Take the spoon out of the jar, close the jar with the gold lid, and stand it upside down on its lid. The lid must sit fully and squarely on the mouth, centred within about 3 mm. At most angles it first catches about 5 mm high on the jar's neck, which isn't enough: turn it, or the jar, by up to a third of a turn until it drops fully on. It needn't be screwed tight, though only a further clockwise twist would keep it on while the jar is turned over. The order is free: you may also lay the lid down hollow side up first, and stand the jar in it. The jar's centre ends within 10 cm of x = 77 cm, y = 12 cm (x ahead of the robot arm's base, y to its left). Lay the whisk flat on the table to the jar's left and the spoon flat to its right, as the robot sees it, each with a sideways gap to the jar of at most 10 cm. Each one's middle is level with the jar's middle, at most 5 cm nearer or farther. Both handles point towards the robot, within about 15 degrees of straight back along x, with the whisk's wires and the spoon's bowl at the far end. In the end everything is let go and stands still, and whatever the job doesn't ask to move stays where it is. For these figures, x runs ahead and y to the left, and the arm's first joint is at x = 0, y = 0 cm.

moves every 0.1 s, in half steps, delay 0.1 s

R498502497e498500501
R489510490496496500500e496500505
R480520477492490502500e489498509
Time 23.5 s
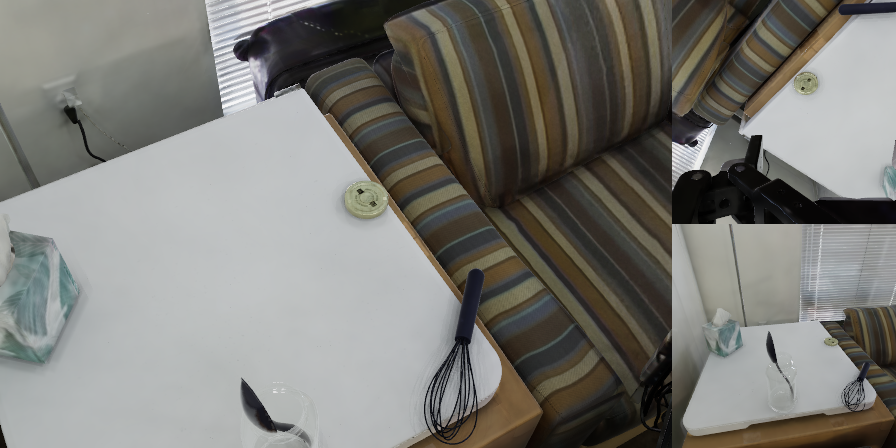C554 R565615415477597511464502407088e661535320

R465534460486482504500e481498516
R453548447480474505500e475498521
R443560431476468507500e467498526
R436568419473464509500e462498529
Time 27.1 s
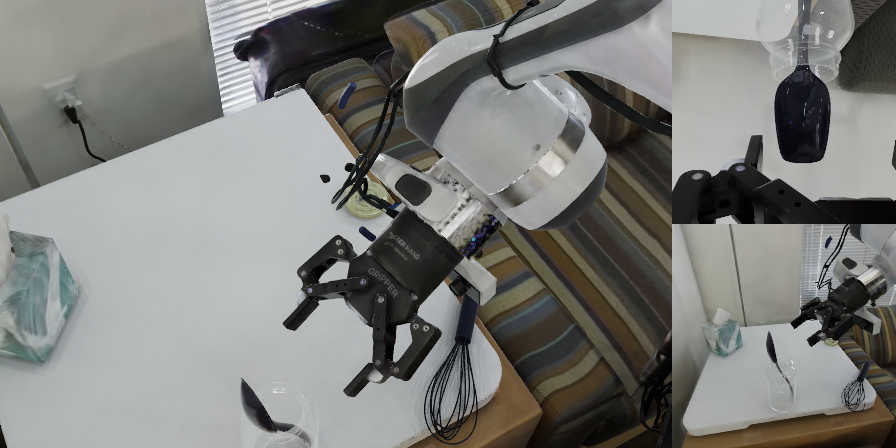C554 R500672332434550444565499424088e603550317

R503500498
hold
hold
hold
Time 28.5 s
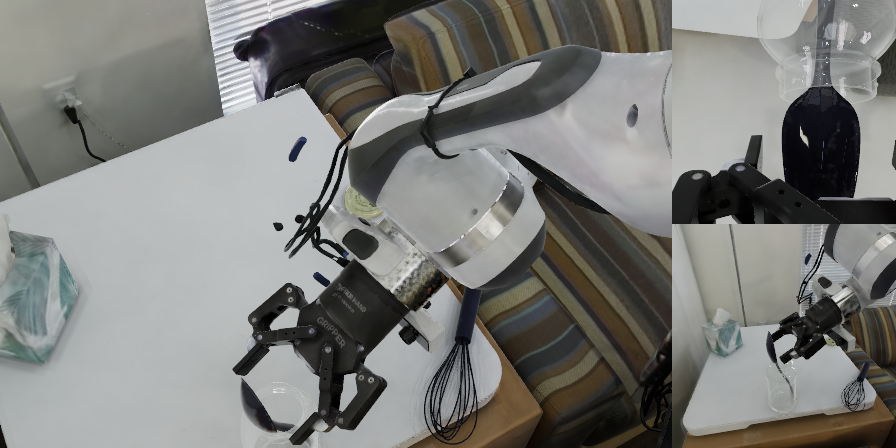C554 R487681323433549444564500423088e592560311

R477518500500504493460
R483512503500504493460
R486510504500504493460
R489510504500504493460
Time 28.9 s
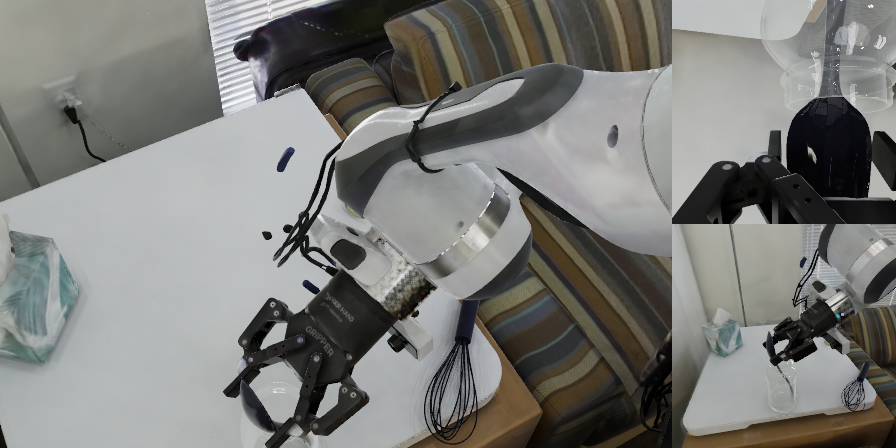C554 R485683322433549444564501423060e591562310

R489510504500504493460
R492510502499504494460
R494510501500502496460
R498510501
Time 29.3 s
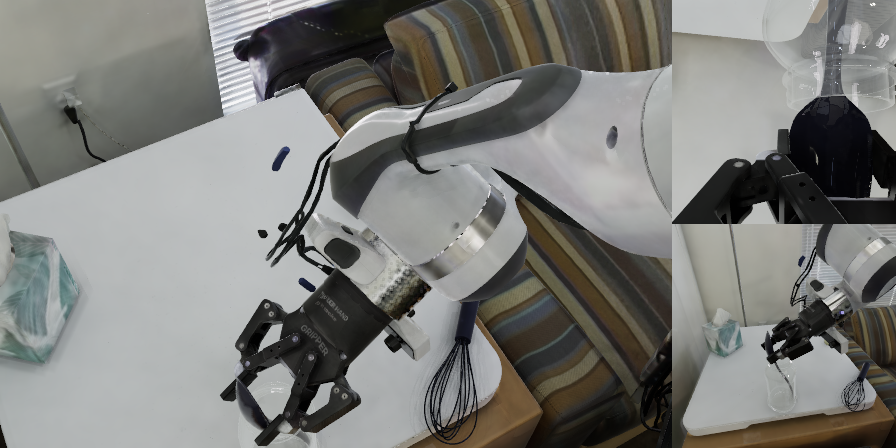C554 R483683323432550445563499422055e590562310

R501510502
R503510501
R503512501
R510482501
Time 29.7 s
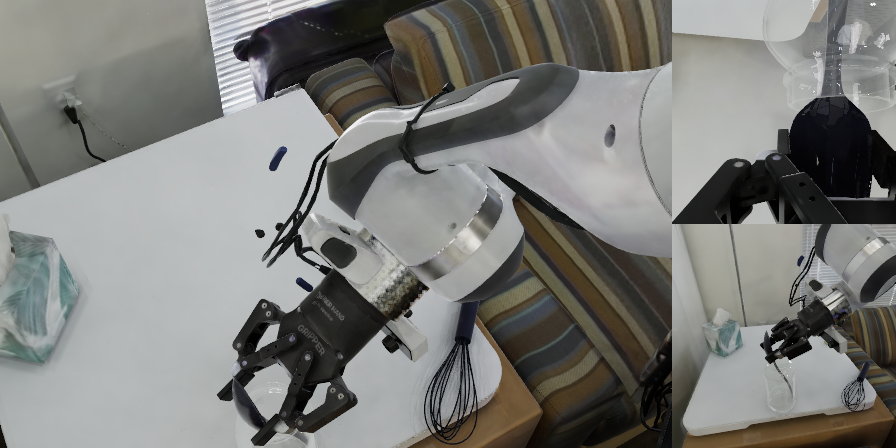C554 R483683323432550446562499422055e591562310

R514454501
R511414496
R506376490
R494342478502498499490
R485326467502498496490
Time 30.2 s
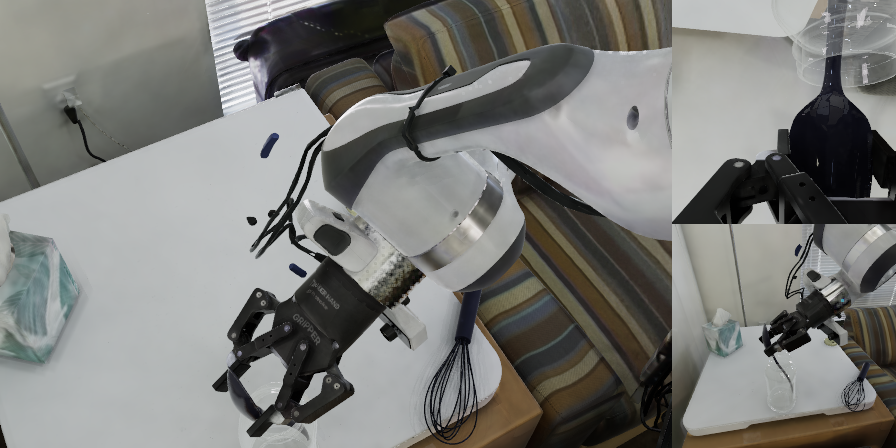C554 R481676323434552446562499422055e594559310

R476318456508498490490
R471316447511500484490
R464322466517500478490
R459330489522502473490
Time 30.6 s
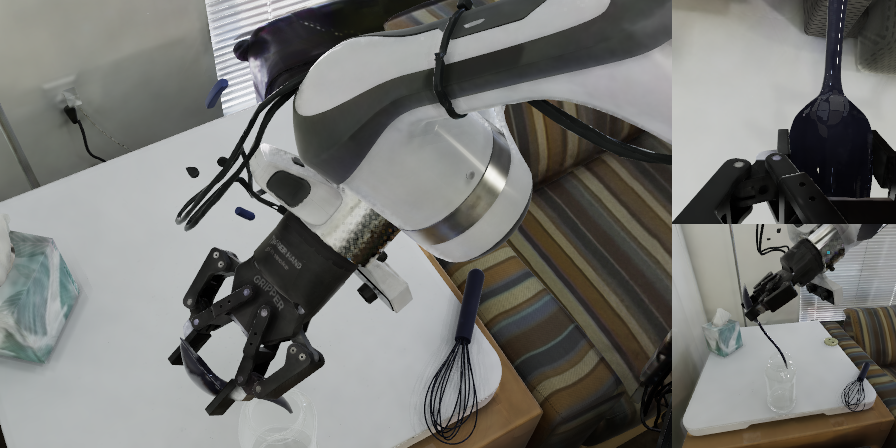C554 R475652318437559450563500422055e605550310

R469394558522508473490
R478456617522512473490
R498534652517522469490
R508586660511530463490
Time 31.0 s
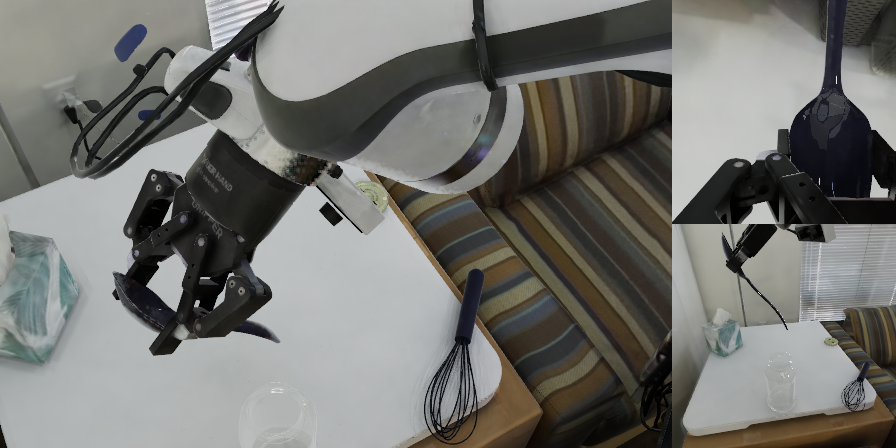C554 R468634326442572461558502419055e608548310

R515620644505538458490
R515634628503542454490
R516640614499548452490
R517640608498552453490
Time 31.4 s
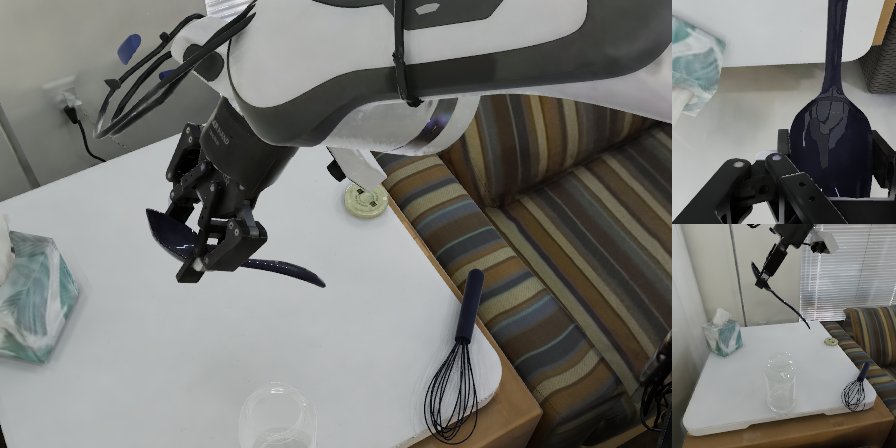C554 R470650350450583476539496408055e598555310

R517640608498554453490
R520640609498554453490
R519638612498554453490
R519638612499554454490
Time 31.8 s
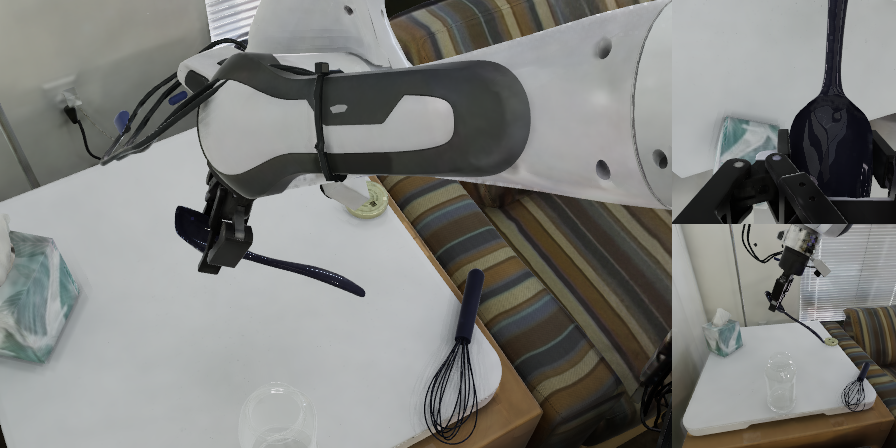C554 R473672367464592488508490401055e586569309

R517636613500552456490
R517636613500550456490
R516634611501548458490
R515634612502548460490
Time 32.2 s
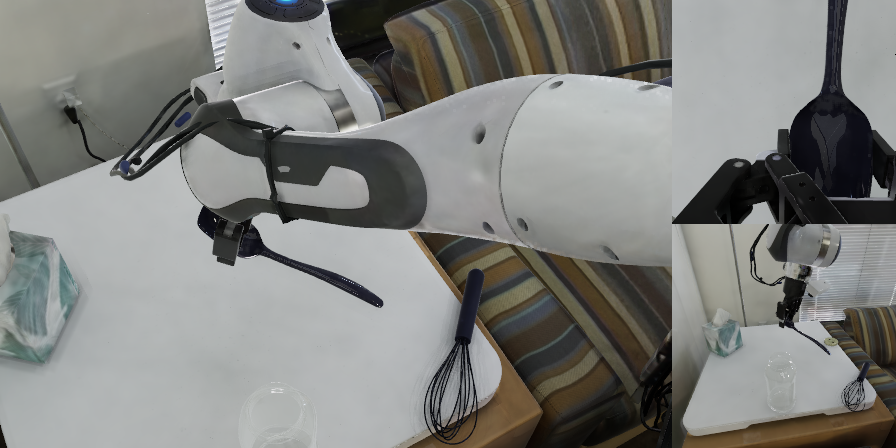C554 R476694384480598495477491403055e575588316

R513630597502540464490
R510626580502534468490
R505616548502520476490
R501604522502510483490
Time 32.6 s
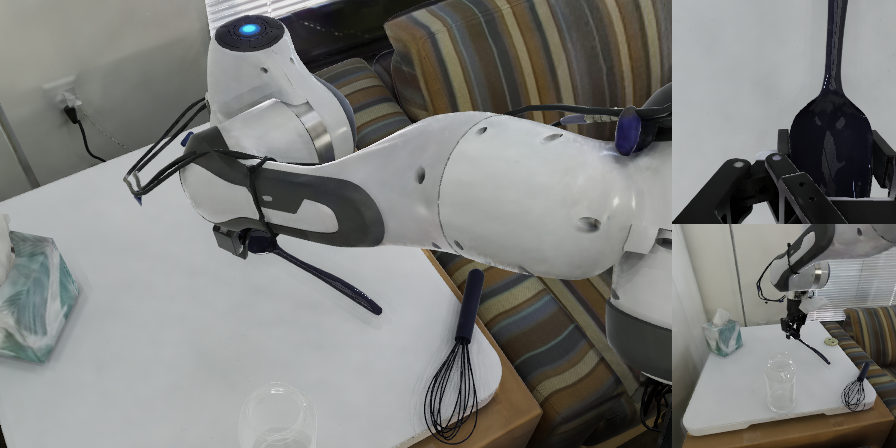C554 R478715400494600498455496411055e571609329

R499580503502502487490
R498558492500500488490
R499530491499498491490
R502510492498498492490
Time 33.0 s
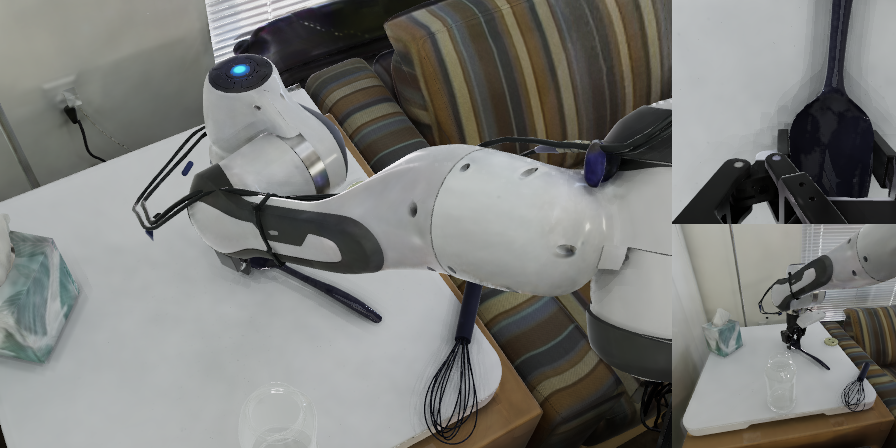C554 R478729402497600500452498412055e572622336

R505496493498500492490
R500500500500500500490
hold
hold
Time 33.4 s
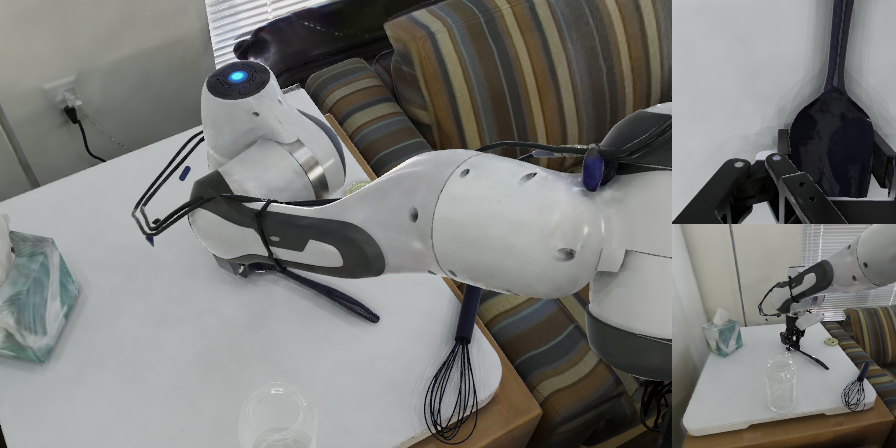C554 R477731402496600500452499413055e572625337

hold
hold
R503500498500500500516
R503500498500500500516
R503500498500500500516
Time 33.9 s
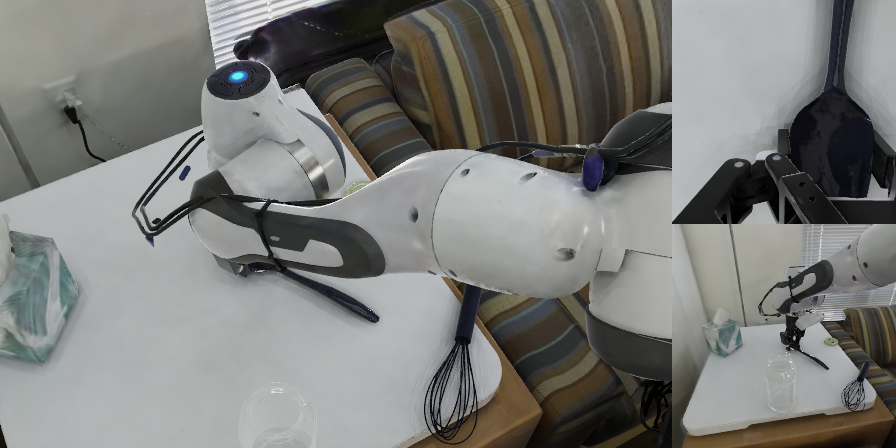C554 R477731403496600500452499413058e572625337

R503500498499500498510
R503496498
R501494497
R501494497
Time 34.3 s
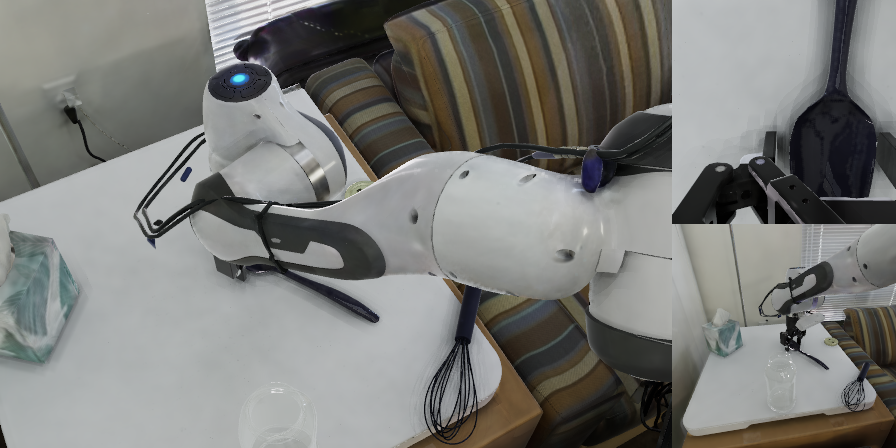C554 R477731403496600501451499413071e572625337

R501494497
R501494497
R501494497
R501494497
R502464499499498498507
R502434499499498498507
R520426511498470497508
R544428523497444495500
R567448535498422492500
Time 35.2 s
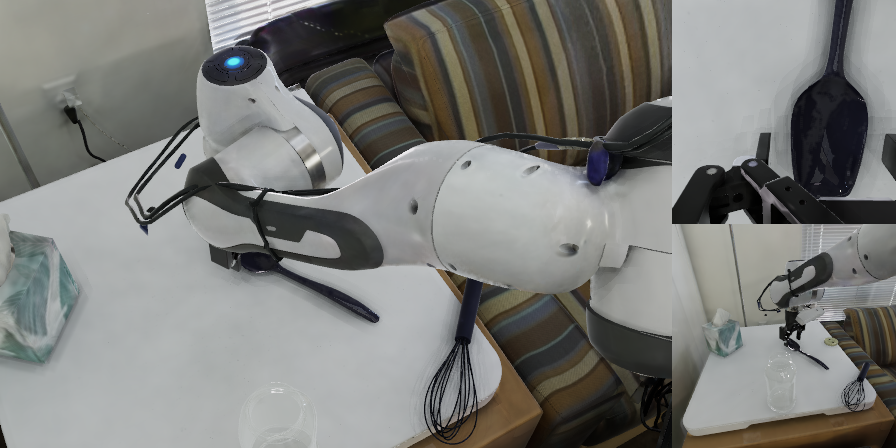C554 R476724404496600501458500409079e572621336

R580468541499412491500
R588478543499408491500
R589482541499404491500
R593478540498402492500
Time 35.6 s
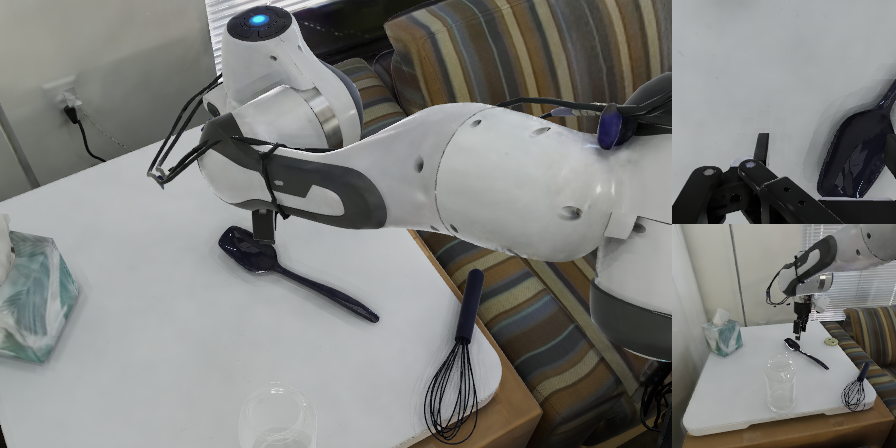C554 R485719412499600500500500400080e571613336

R593472540499402494500
R600464544498402497500
R605458545497402499500
R613454547497406502508
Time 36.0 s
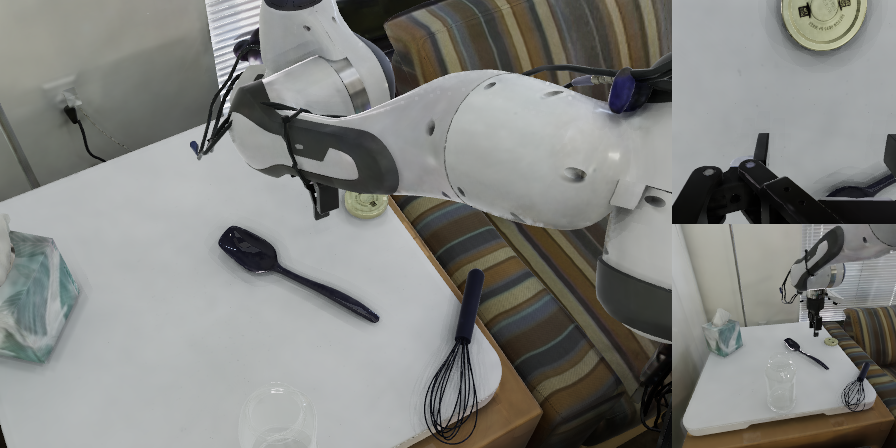C554 R499716420503600500547499412080e572606336

R620454546498408504508
R592478530499432505507
R563506512499454505500
R531514498500472504500
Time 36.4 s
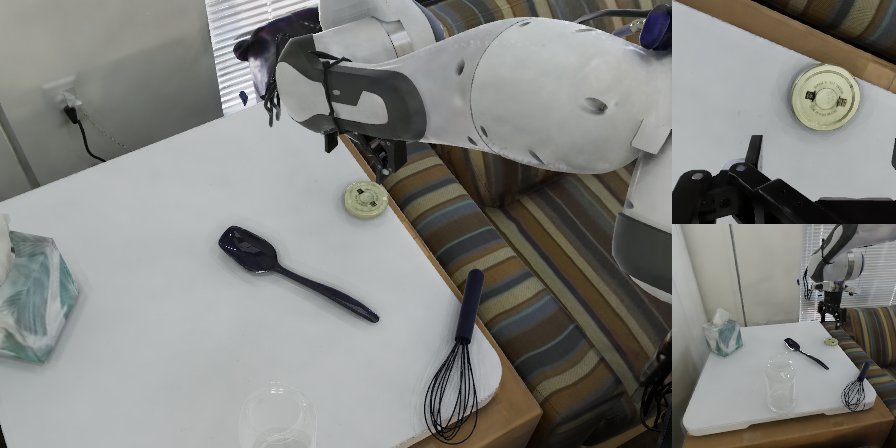C554 R515711428503600500578498438088e574597337

R510512494502484503500
R501502497504490502500
R498494504504494502500
R500490507504494502500
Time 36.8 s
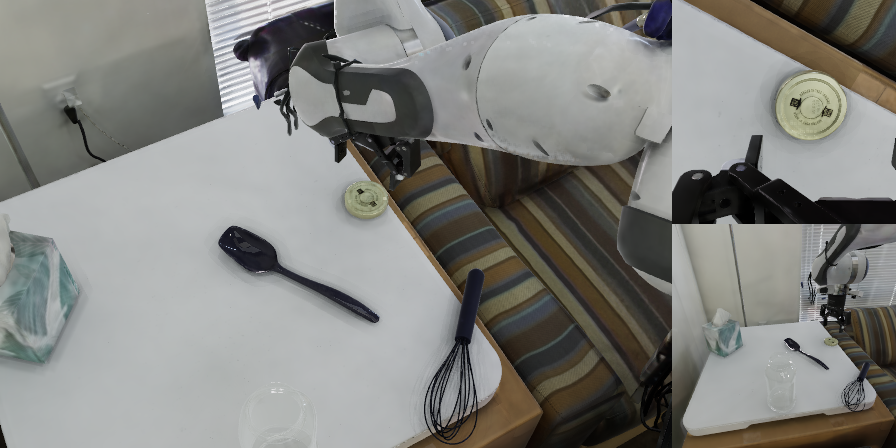C554 R518714427502600498582497443088e574596337

R500490507504494502500
R500492504
R501494502
R501496502
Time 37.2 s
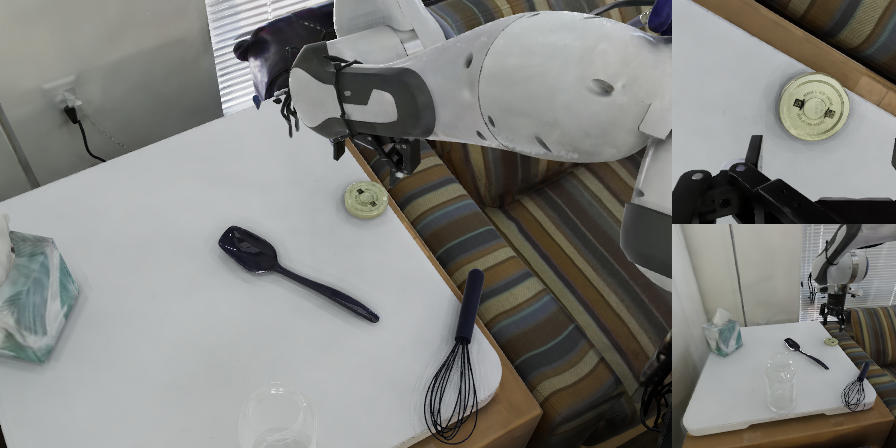C554 R517713427502600500584498445088e575595337

hold
hold
hold
hold
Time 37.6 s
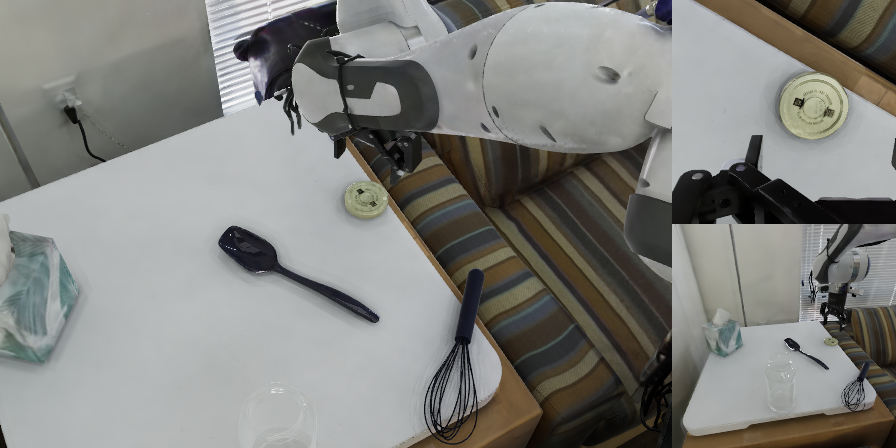C554 R518712427501600500584499446088e575594338

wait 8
R499526503
R500548504
R501574506502502499500
R501592509
R497590511
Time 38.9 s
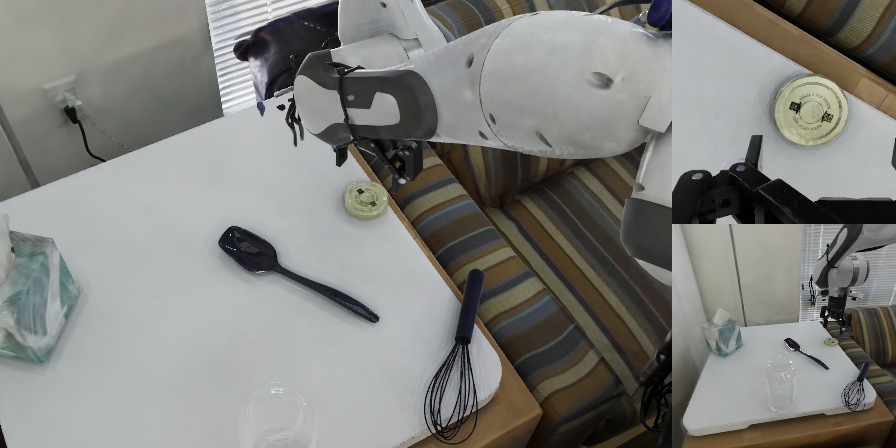C554 R519717427502600500584498446088e575596338

R491582512
R486568513
R484556512499504505500
R483538510499504505500
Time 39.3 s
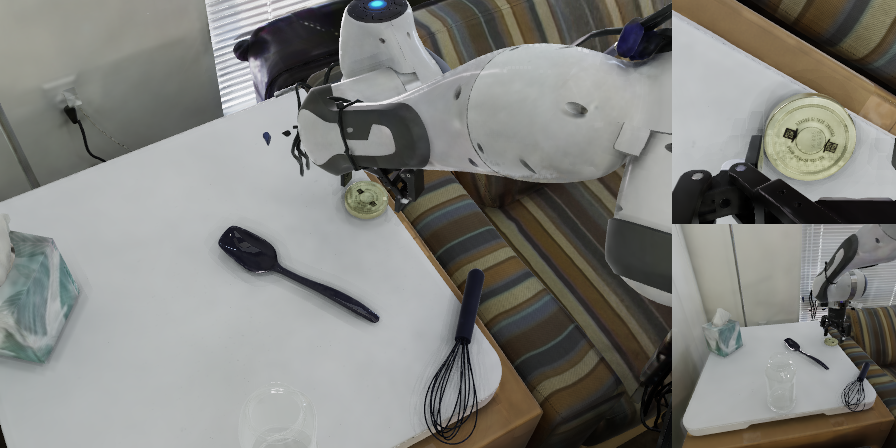C554 R520728427504600500584497446088e574602340

R482524508499504505500
R483514507500504504500
R484512505500504504500
R486512504500504504500
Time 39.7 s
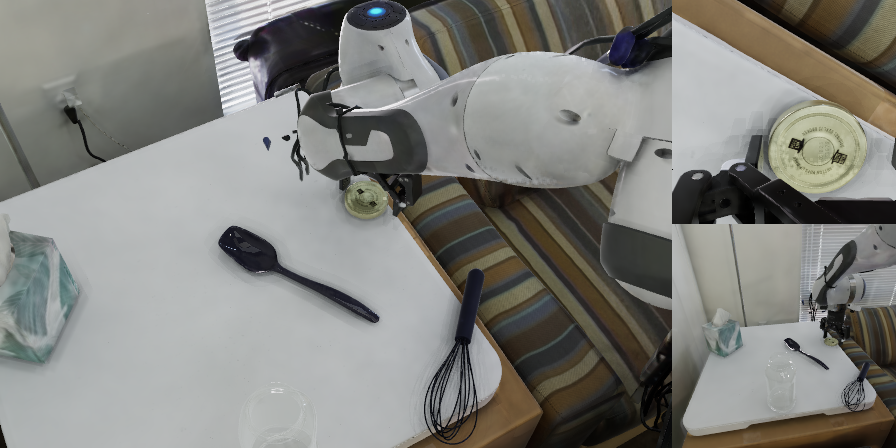C554 R520730428503600500584498446088e573605341

R488512503
R491512505
R496510505
R499506505
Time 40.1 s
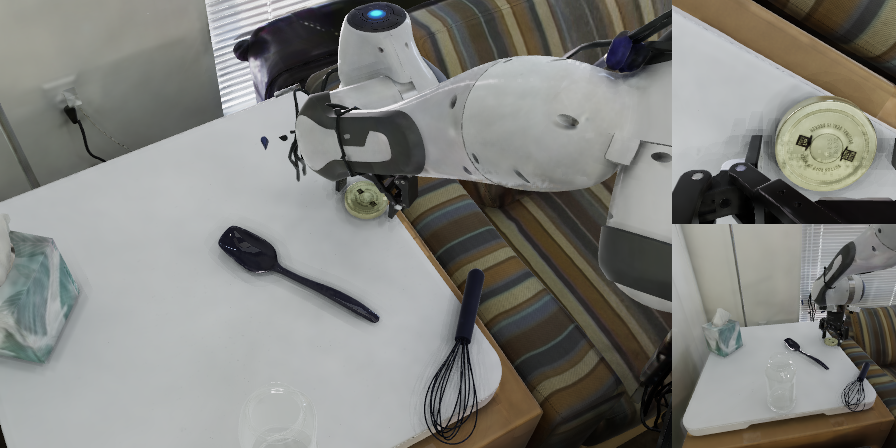C554 R518732428501600500583499445088e573606341

R500500504
R501496502
R500496500
R502496499
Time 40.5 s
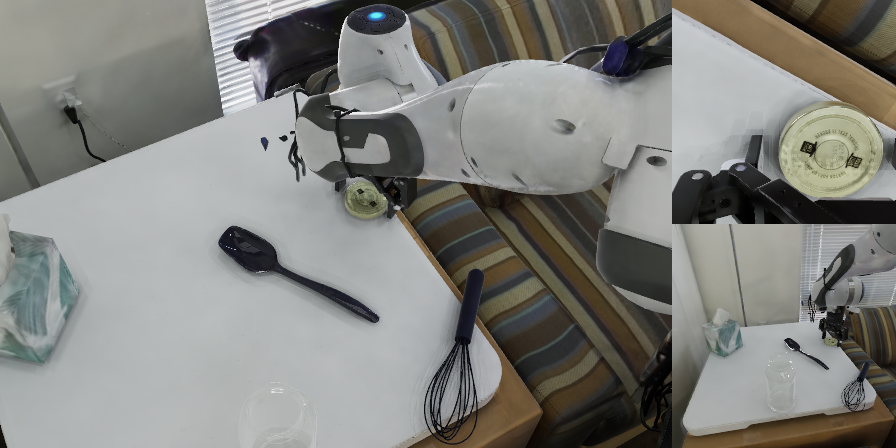C554 R518732428501600500583499445088e573607342

R501498497
R502498496
R502498496
R502498496
R502498496
R502498496
R502500496
R502500496
R503500498
R503500498
R503500498
R503500498
R504496500
R503492501
R503492501
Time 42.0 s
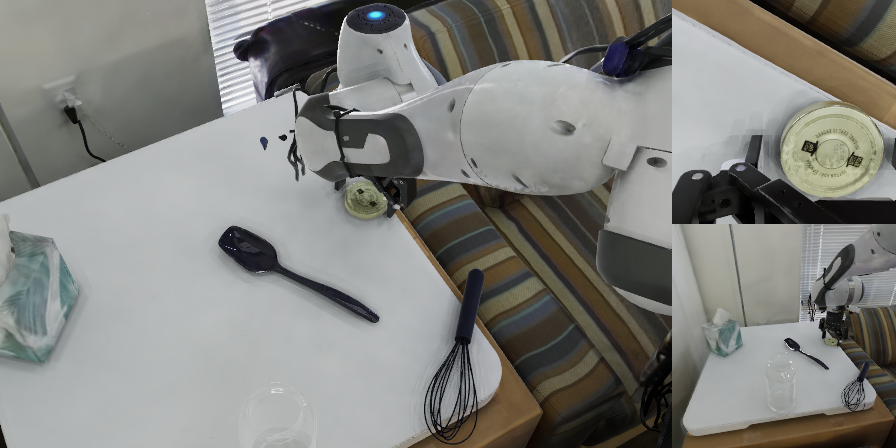C554 R518732429501600501583500444088e573607342

R501494497
R501496495
R501496495
R501496495
R501496497
R501496497
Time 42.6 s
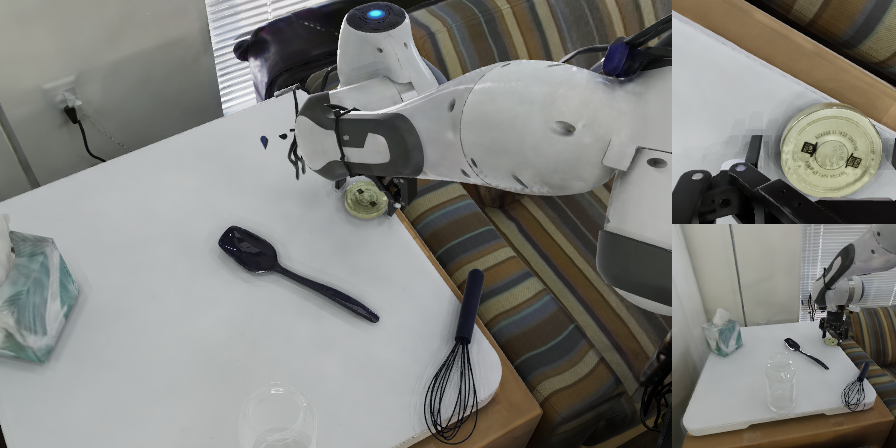C554 R518732429501600501583499444088e573607341

R499496498
R499496498
R499496498
R499496498
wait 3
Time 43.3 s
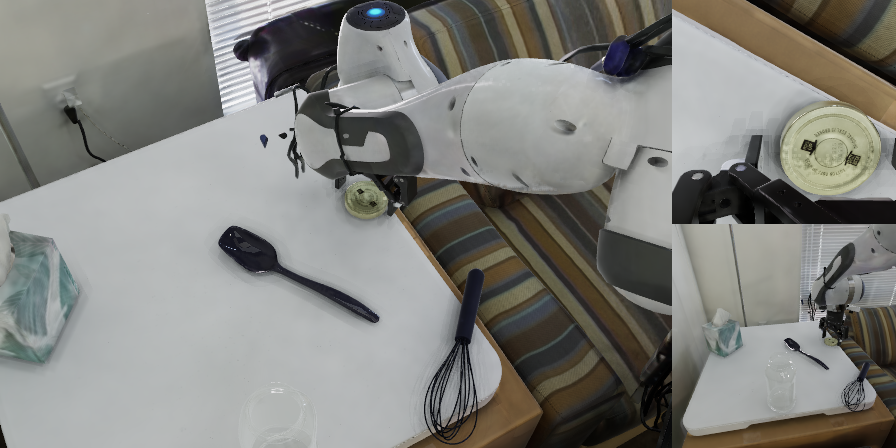C554 R518731429501600501583499444088e573607341

hold
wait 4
R499502498498498501460
R499502498498498501460
R499502498498498501460
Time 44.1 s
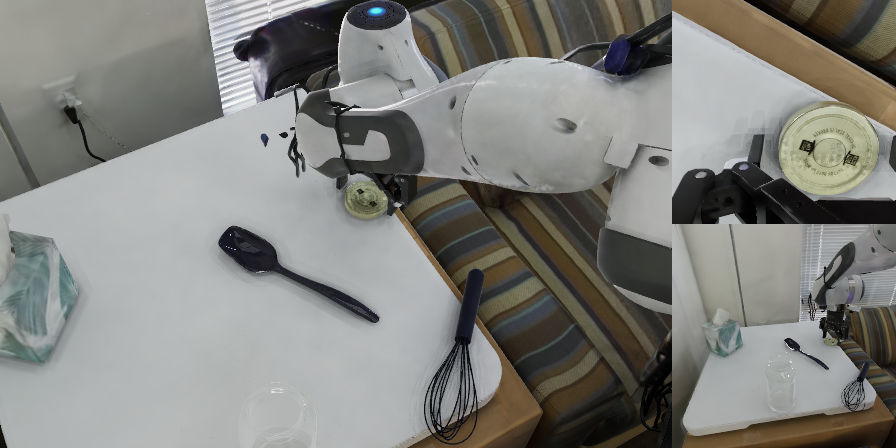C554 R518731429501600500583499444080e573607341

R500500500500498500460
R498500501500498500460
R500502500500498500460
R501502502500498500460
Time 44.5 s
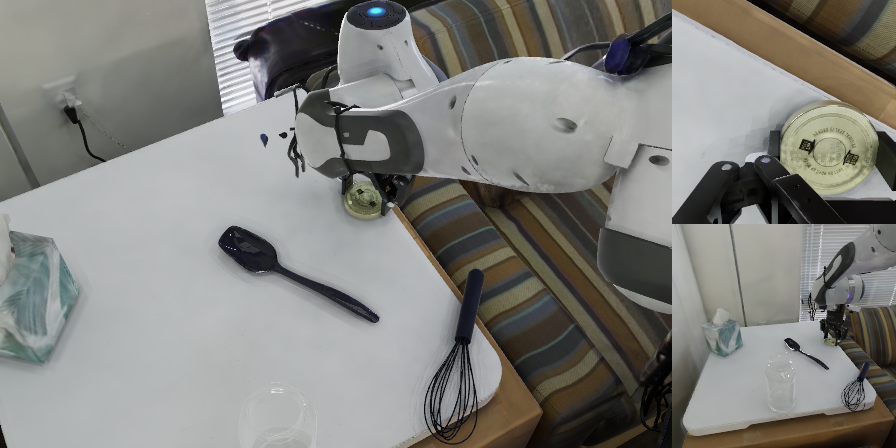C554 R518731428501600500583499444065e573606341

hold
hold
hold
hold
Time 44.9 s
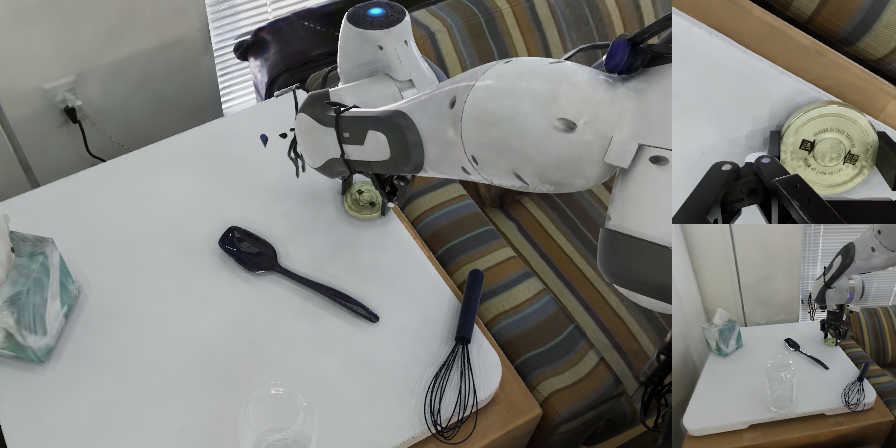C554 R518731428501600500583499445065e573606341

R499470498
R497440495
R489408453
R482384413
R475378371
R473380347
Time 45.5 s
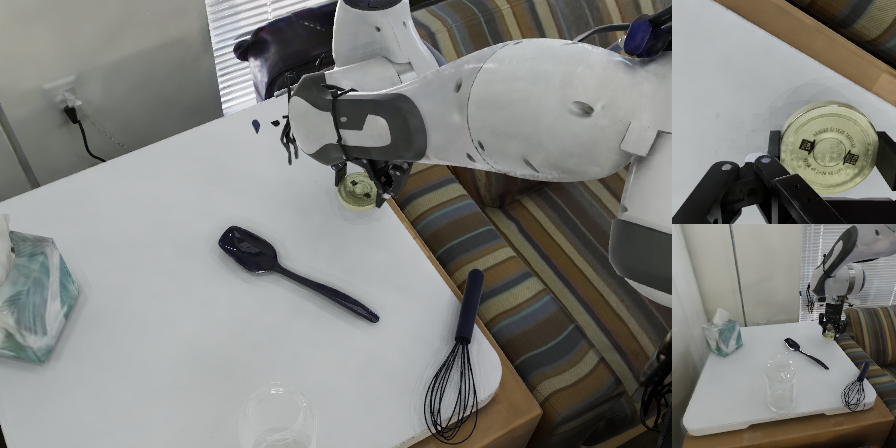C554 R515720423500600500584500446065e574598336

R478386339501506497490
R482390343502508496490
R487390350502508496490
R486388357502508496490
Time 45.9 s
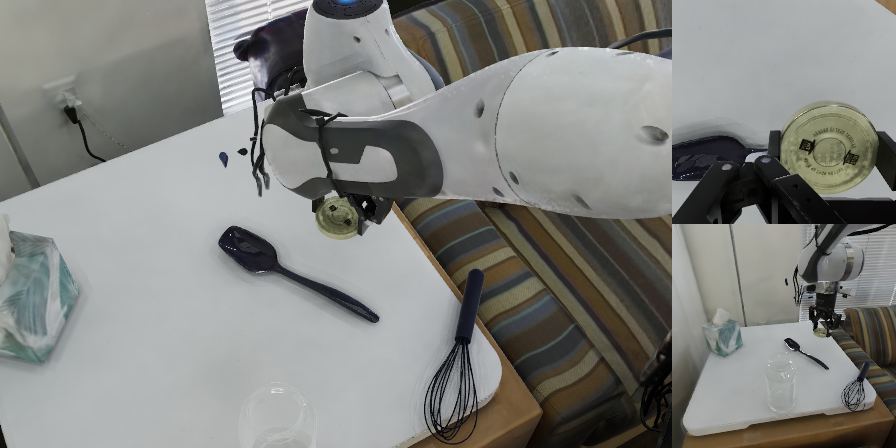C554 R508705399500600499585500448065e576584319

R481386361502508499490
R477384363502510499490
R475388362503506501490
R471392359503504501490
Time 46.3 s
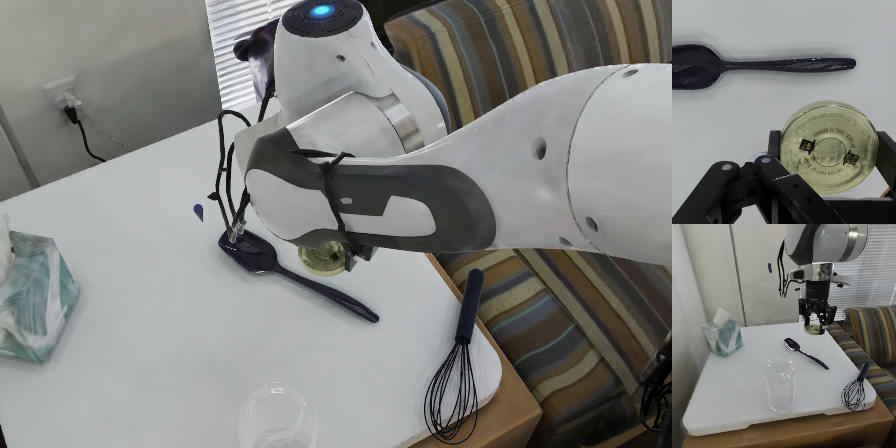C554 R503690376501600499586498448065e583574305

R467410352503494501490
R464424347503486501490
R460446349504478502490
R460462352505472501490
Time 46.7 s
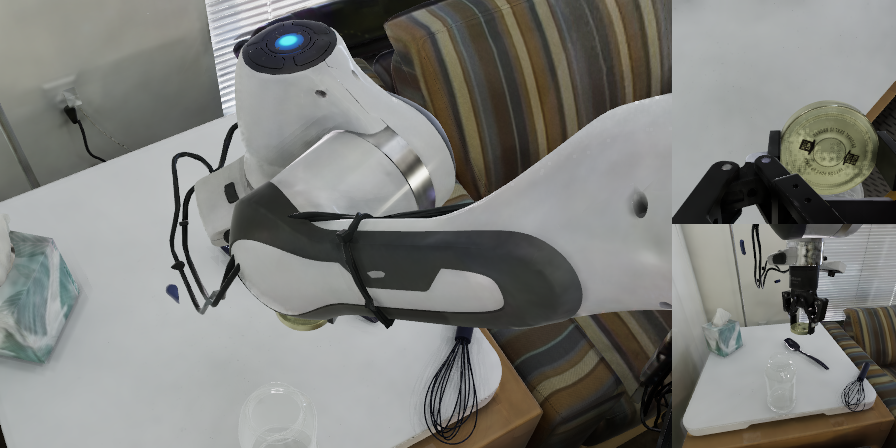C554 R498679351502600498590498456065e591567295

R464492380505476501490
R467516404505482501490
R470532445505492501490
R469538479507498505490
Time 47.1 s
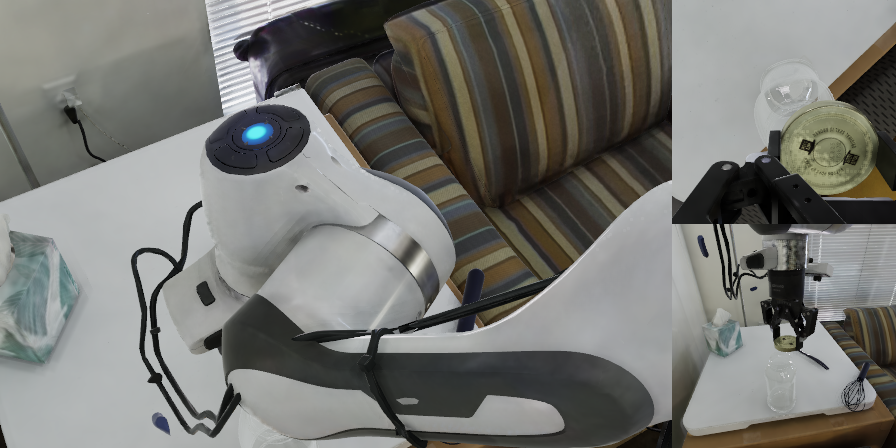C554 R496680329503600497595496469065e595566288

R465538504509502507490
R462536515510504508490
R461524516508504509490
R460510514506504510490
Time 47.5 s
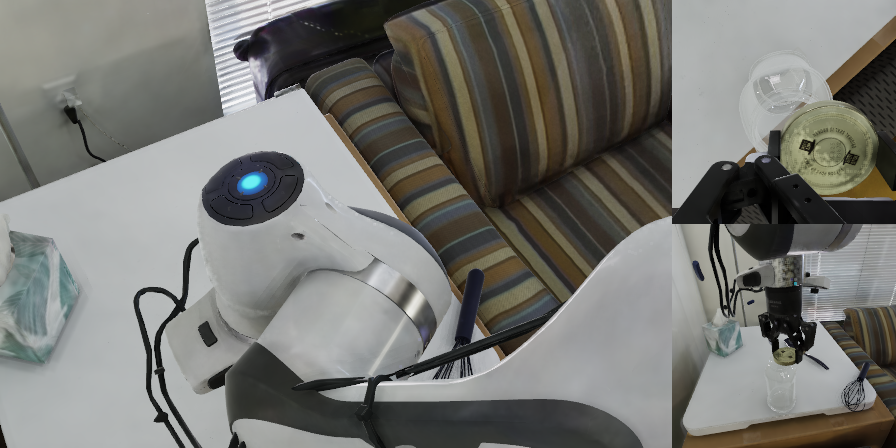C554 R497686327505600498596495471065e594568287

R460502512505504509490
R462500511505504509490
R463500508505504509490
R463500508505504509490
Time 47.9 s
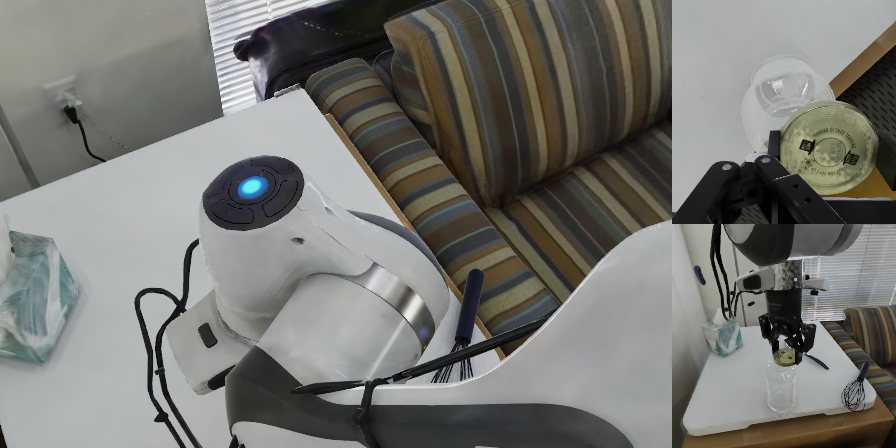C554 R496687327504600499595495471065e593569287

R467500508504504507490
R477500509503504505490
R486500508
R494498506
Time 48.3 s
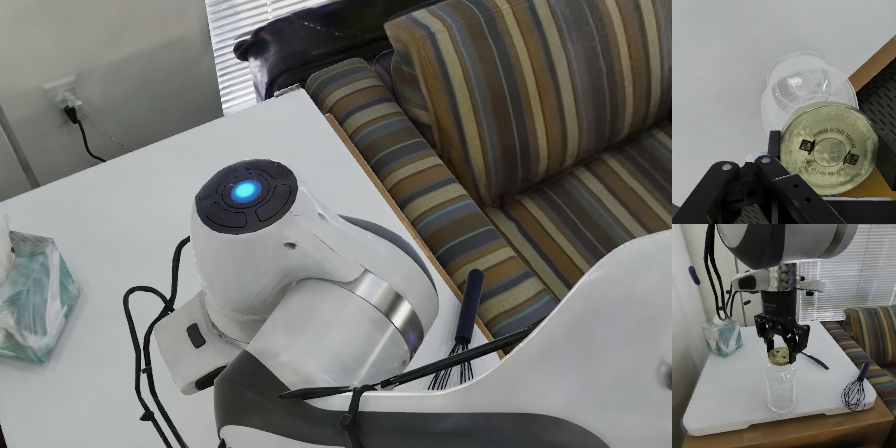C554 R492687328501600500595499470065e592571286

R499496503
R502494499
R503496498
R505498497
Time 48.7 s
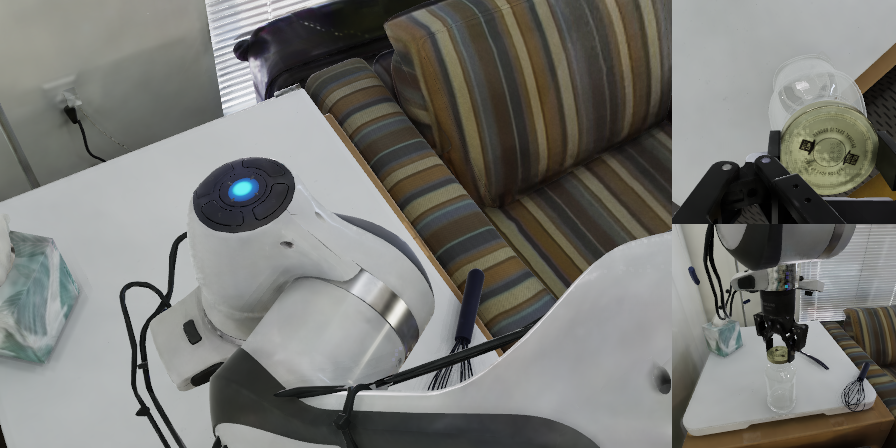C554 R491687329501600501595500469065e591572286

R504498495
R504498495
R504498495
R505498497
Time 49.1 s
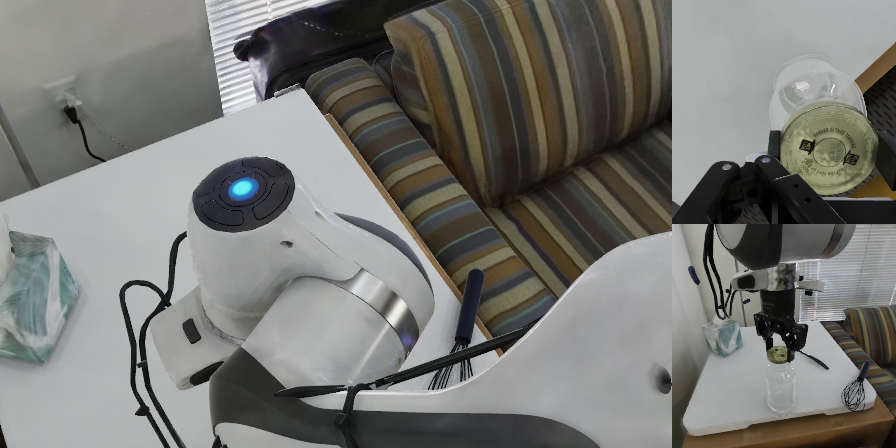C554 R491687329501600501595500469065e591572286

R505498497
R506498499
R504498500
R504498500
R506498499
R506500499
R506500499
R503498498
R502498499
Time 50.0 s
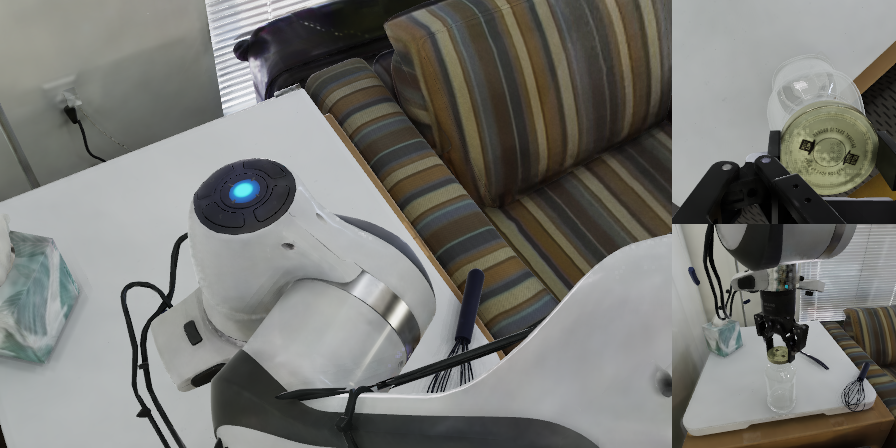C554 R492687329501600501595500469065e591571286

R501496497
hold
hold
hold
hold
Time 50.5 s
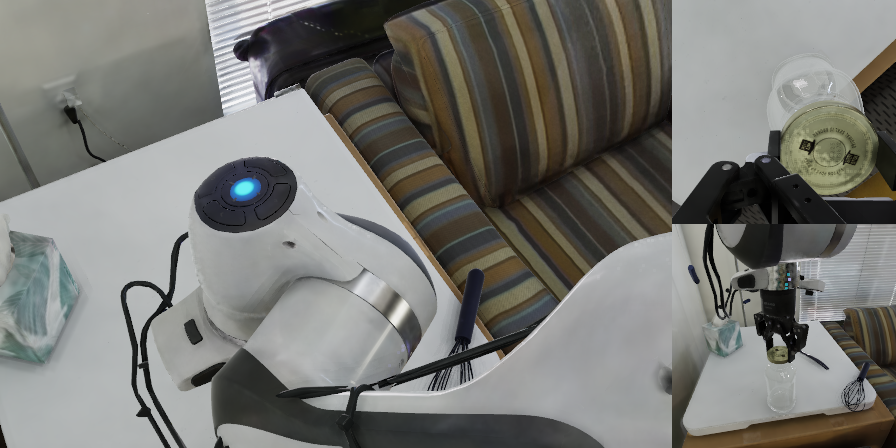C554 R492687328501600500595500468065e592571286

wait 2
R498504504
R495506507
R495510507
R493516509
R493522509
R492526507
R492530507
R490534506
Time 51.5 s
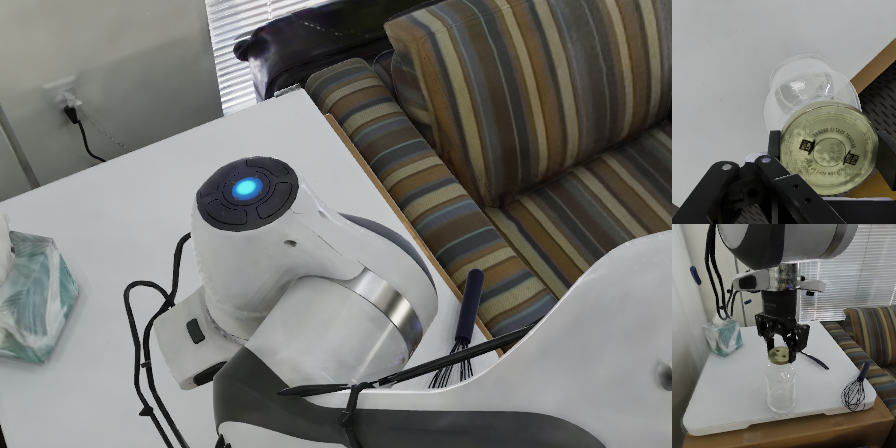C554 R492688328501600500595499468065e592571286

R488530507
R488530507
R488530507
R488530507
R490528506
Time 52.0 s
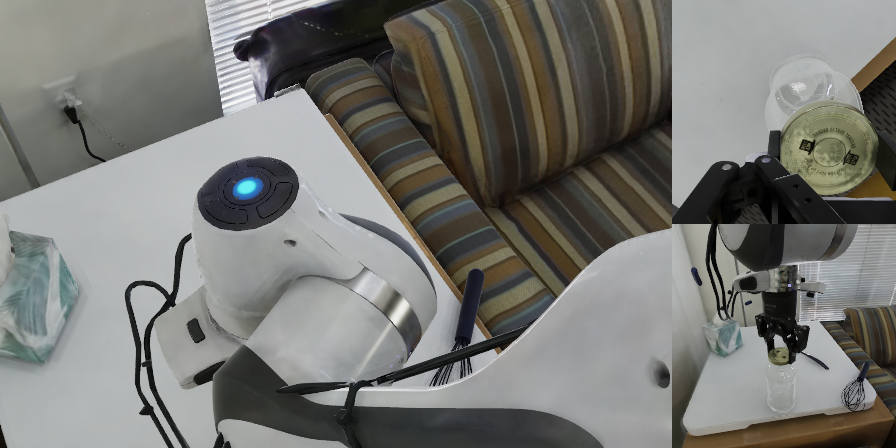C554 R492689328501600499595499467065e591571287

R486518508
R492514507
R492514507
R492514507e492514498
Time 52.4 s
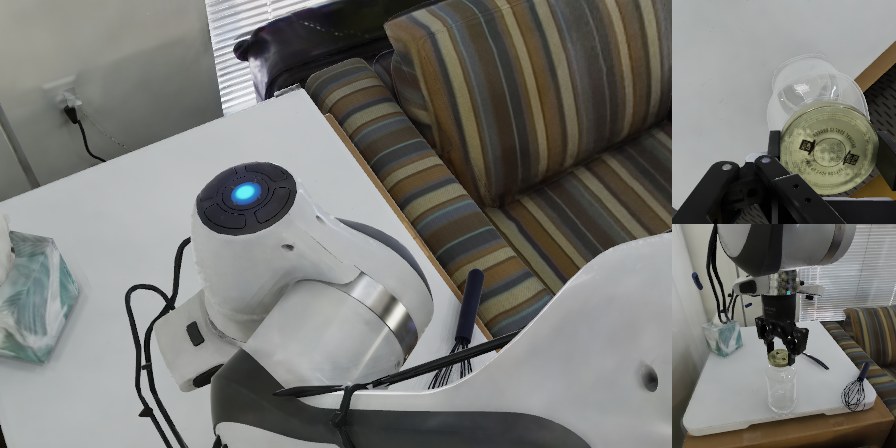C554 R492690329501600499595499468066e590572287

R492514507503502501490e492514498
R492514507503508501490e492514498
R494514506503516501490e492514498
R494514506503526501490e492514498
R494514506504534500490e493514495
R494514506504540500490e494514497
R494514506504546500490e494512497
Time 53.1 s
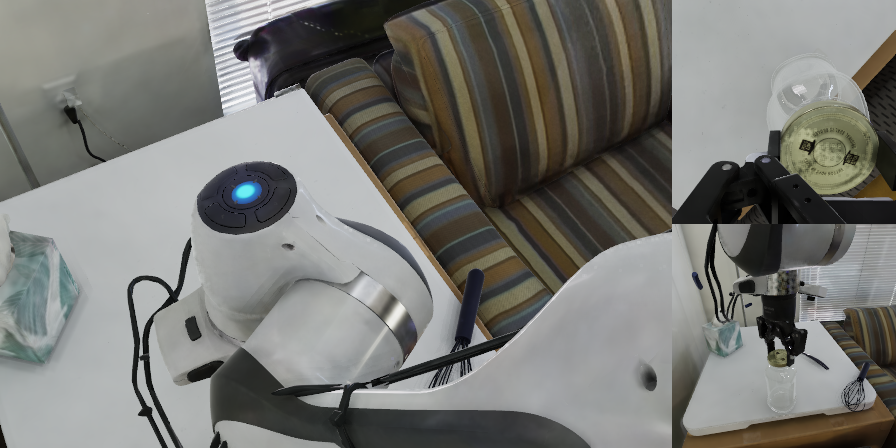C554 R491690329501600499591499458066e590572287

R497514506504552500490e494512497
R497514506504558500490e494512497
R497514506504562500490e494512497
R499514505504566500490e495512496
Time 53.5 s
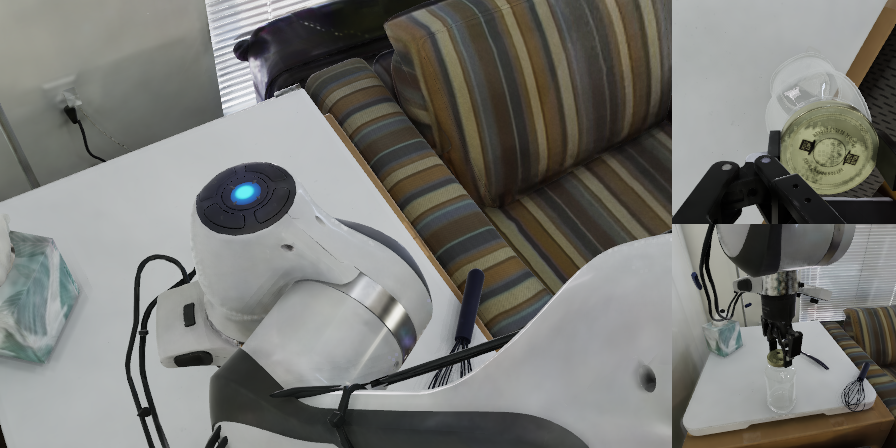C554 R491690328501600499578498437066e590572287

R499514505503568498490e495510496
R500514504503572498490e495510496
R500514504503574498490e495510496
R498506504503576501490e498506497
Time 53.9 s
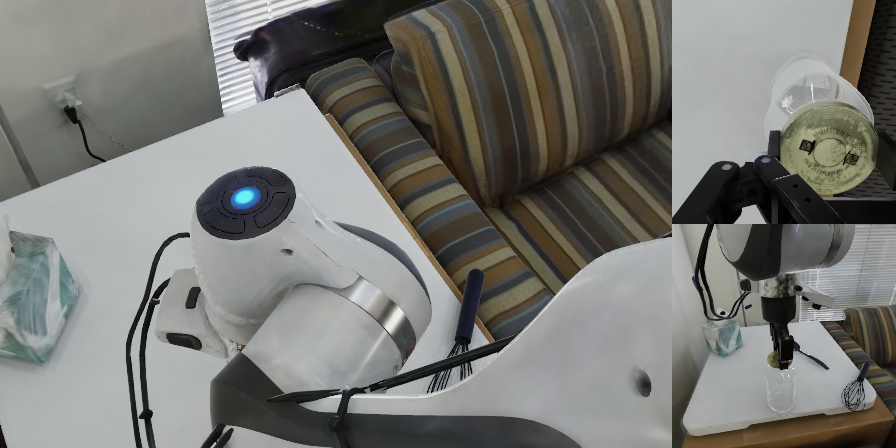C554 R491691329501600499552498415066e590573286

R499506503503578501490e498506497
R500506504503578501490e498506497
R500506504503580501490e498504497
R500506504503580501490e500504496
